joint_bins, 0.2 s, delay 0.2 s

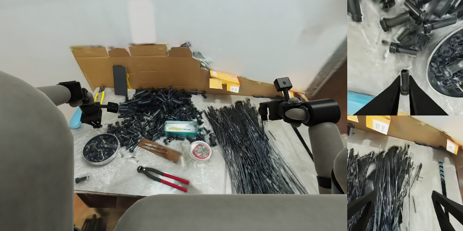R joints 12 30 21 -141 18 75 -7, 518 -343 164, 74 -13 -66, 1 -98 20, 89. L joints -51 51 -61 -67 -4 16 -61, 520 391 51, 0 -1 -100, -97 -24 0, 13. Torso joints 613. Base. Camera 67 62 592, 69 -1 -72, 0 -100 2

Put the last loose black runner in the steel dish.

128 128 128 128 128 128 128 254 127 145 119 100 158 164 154 0 128 128 128 128
